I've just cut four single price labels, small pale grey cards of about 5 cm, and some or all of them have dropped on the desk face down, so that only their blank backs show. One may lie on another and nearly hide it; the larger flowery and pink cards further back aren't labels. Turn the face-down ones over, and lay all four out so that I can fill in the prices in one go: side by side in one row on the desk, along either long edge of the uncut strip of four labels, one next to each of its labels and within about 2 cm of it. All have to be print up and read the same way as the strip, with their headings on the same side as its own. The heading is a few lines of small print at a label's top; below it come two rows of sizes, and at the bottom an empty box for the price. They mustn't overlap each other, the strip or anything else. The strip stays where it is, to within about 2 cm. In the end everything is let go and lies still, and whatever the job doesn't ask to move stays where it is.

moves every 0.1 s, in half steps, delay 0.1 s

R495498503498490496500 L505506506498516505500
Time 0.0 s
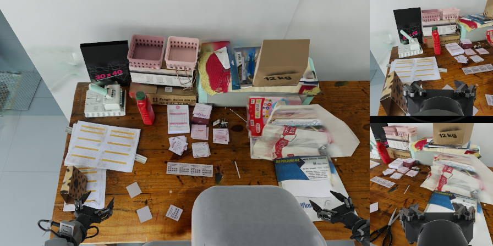C560 R624774334468560573591498542090e594754210 L432771332518558579597501477089e430731188

R490496503497480495500 L511512512498532510500
R489494505495474491480e579450487 L507520519498538514470
R488492506495474491480e588438482 L506524521498536514470e398468547
R485498501493474490486 L515528524497536513479e398468559
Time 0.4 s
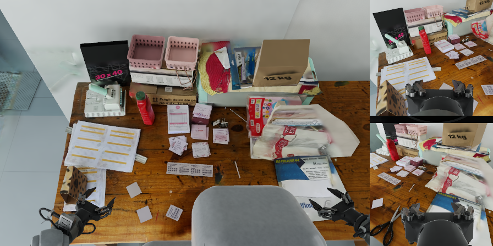C560 R621772335460562568584495553079e603749210 L435773334531560573589508456073e416728194

R484496504494474492500 L519536524496538513495
R479490508494474492500e577442506 L521544532497538513500
R480488510495476491500e581430506 L522546538497538513500
R476492506493474490500 L523548536496538513500
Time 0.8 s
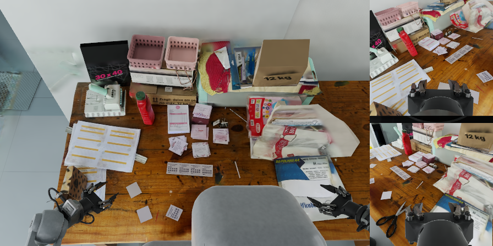C560 R617770336453566558574493567071e617740210 L439780340544565562573515433060e397723208

R473490509493474490500 L520546535497538513500
R470484515495472491500e571436529 L517546529497536513500
R466480517496474493500e572424531 L513546525496536513500
R467486510493474490500 L511540521496538513500
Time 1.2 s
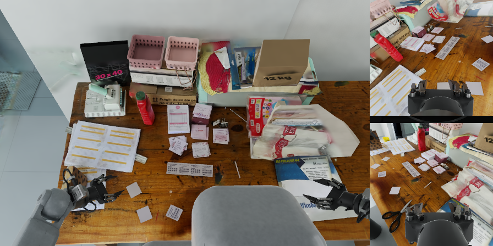C560 R611767338447570547560492580071e630729215 L444789346553570547550519416060e384719229

R463486512493472490500 L508540521498538514500
R463482516495472491500e558432551 L507538519498536514500
R464478518497474490500e556424552 L508534516497536513500
R466484513495474489500 L507528519497536513500
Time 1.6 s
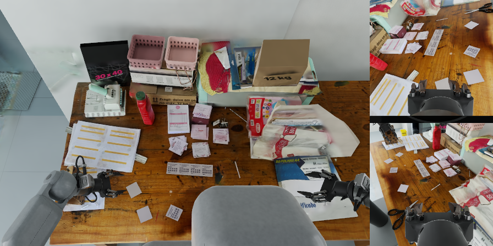C560 R604764341444575535544492589071e641717224 L446797348557577530522522405060e379717247

R465482515495474491500 L507528519497536513500
R463480516495474491500 L506524517499538512500
R464478518495474491500e536434571 L505522515499536512500
R464478518495474491500e531430574 L505522513499536512500
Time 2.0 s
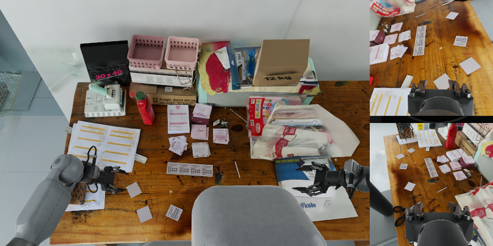C560 R597760343443579522527493596071e648706235 L446803350555582513493521402060e383727259

R466484517495474491500 L505522511499536512500
R463484516495472491500 L503520510497536513500e515506564
R465482515495474491500 L502518508497538513500e510494567
R467482515495474491500 L499518507498538514500
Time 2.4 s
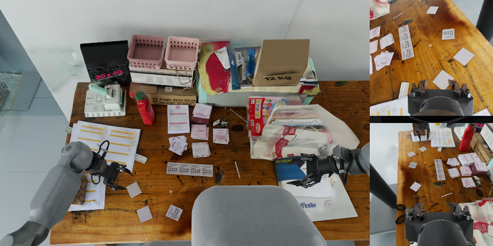C560 R590756346445583510509495599071e653695250 L446807352549587498465518408060e388732271

R470482515495474491500 L503518505498536514500
R483490511497484495500 L503510505499520507500
R487492509497484495500 L500508504499522507500e500478540
R485492505497480495500 L496512500498530510500e500472549
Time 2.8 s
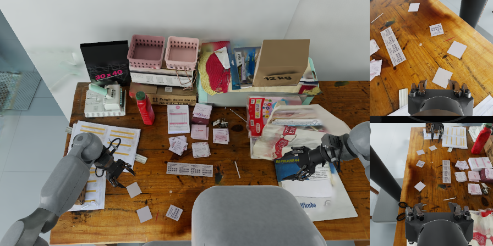C560 R586753348448585500495497600071e654687262 L446810353541590487444514418060e391732281

R486494507497484495500 L499508503499522507500
R489496505498490496500 L498508501497522508500
R491496505498492496500 L497508499498528510500
R490496503498494496500 L504506503499522507500e504476538
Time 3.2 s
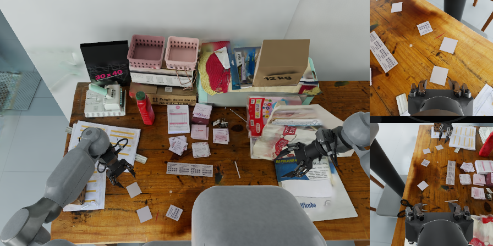C560 R583752350451587494485498599071e653683269 L445811353532593479429509430060e392729288

R490496503 L499508503498522510500e500468540
R490496503 L492508502499526512500
R493496504 L500506500500524509500
R493496504 L500508500498516505500
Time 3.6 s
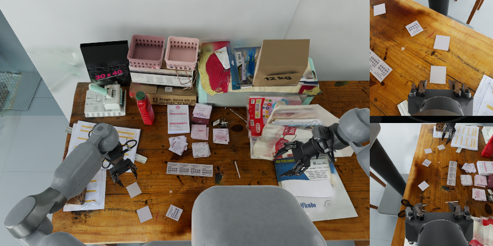C560 R582751350452587492483499599071e653681271 L445813353522594474418504443060e394726295

R491496505 L498508501498512505500e500474527
R493496504 L498506501499506503500e498476519
R496498502
L496500500
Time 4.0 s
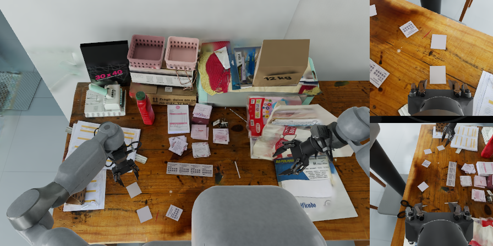C560 R581751351452587492483499599071e652680272 L445814353518594472414501449060e394723299

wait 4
L501502497
L504506494
L504508491
L504508491e492470511
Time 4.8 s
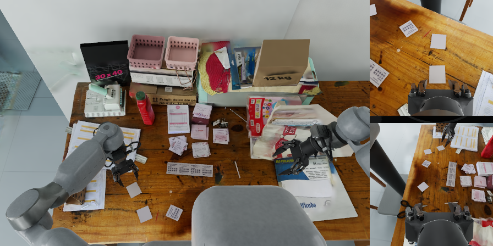C560 R581750351452587492483499599071e652680272 L445814353518594472414502449060e394723299

L504506491e490462516
L498504492
L504506491
L504504494
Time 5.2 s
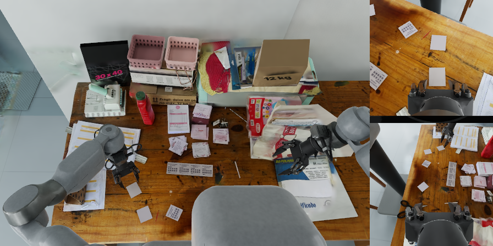C560 R581750351452587492483499599071e652680272 L446816351518594472414501449060e393718300

L504506491e495474512
L505508488e494468514
L502506490
L502504495
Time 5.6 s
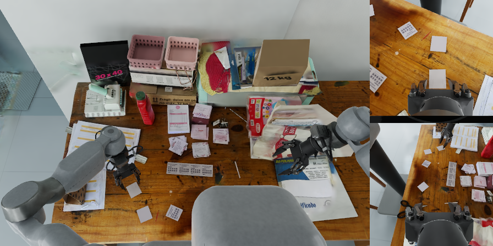C560 R581750351452587492483499599071e652680272 L447817350518594472414501449060e392715302

L504504494
L505506493e497482508
L505508488e498480510
L501504493
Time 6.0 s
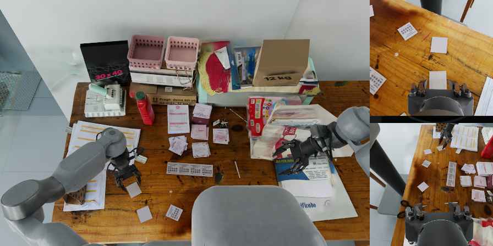C560 R581750351452587492483499599071e652680272 L448818349518594472414502449060e392713302

L504504494500498500500
L505506493
L506508490
L504508491e500486509
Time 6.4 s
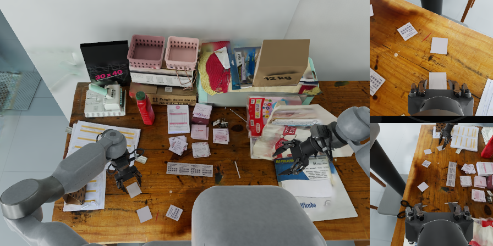C560 R581750351452587492483499599071e652680272 L448819348518594473415502448060e392712303

L503508492e501486511
L500508496
L505508497
L505508497
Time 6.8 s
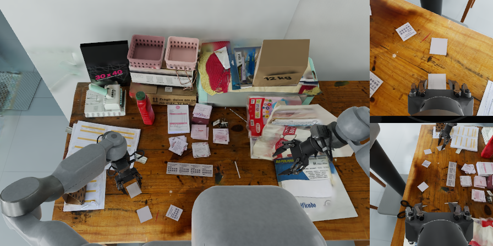C560 R581750351452587492483499599071e652680272 L448820347519594473415502448060e392711304

L503510496
L499510498
L501510497
L501510497e505494509
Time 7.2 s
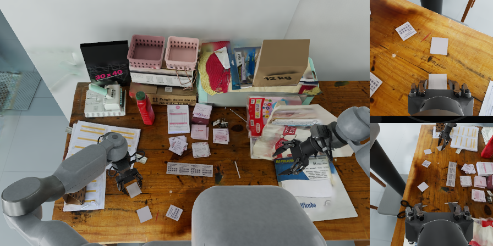C560 R581750351452587492483499599071e652680272 L449821347519594473415502448060e392711304

L501510497e505492511
L500500500
hold
hold
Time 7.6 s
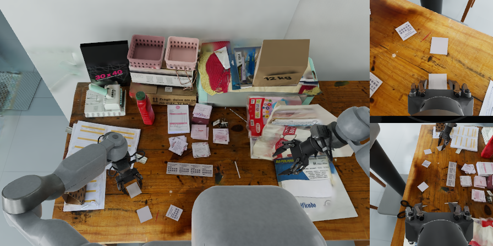C560 R581750351452587492483499599071e652680272 L449821347519594472414502448060e392710305

hold
L500502500500500500482
L500502500500500500482
L502502499500500500487
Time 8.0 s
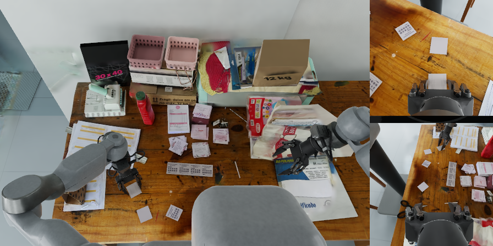C560 R581750351452587492483499599071e652680272 L448821347518594472414501448052e392709305

L504502500500500500494
L503502501500500500494
L502502499500500500494
L502502499500500500504
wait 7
L502488499
L502474499
R489502501497500513500 L503468501498490487500
